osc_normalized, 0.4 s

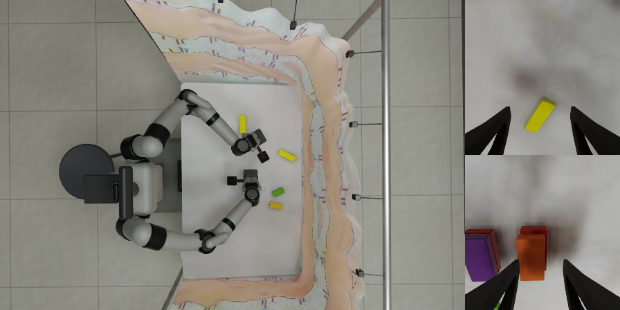R 441 13 42, 1 2 -100, -2 100 2, 43. L 449 195 107, 0 0 -100, -86 -50 0, 59. Camera 373 119 1991, -1 1 -100, 100 0 -1

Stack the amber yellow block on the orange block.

[0.193, -0.233, 0.090, -0.011, -0.227, -0.073, -0.20, 0.000, 0.000, 0.000, 0.000, 0.000, 0.000, -0.32]
